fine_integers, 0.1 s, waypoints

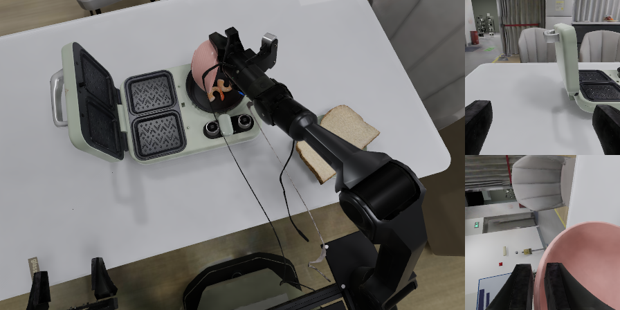R 589 -87 202, 92 32 -20, -22 1 -98, 8. L 184 289 182, 100 -2 -4, -2 -100 -4, 83. Camera 146 -15 763, 30 -7 -95, -25 -97 -1
58912,-8665,20238,-14641,11296,-8217,753,18397,28889,18175,-22563,627,-21614,8320

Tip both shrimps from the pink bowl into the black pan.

58069,-5273,22493,-17412,8531,-10118,0,18398,28886,18172,-22567,620,-21617,8320
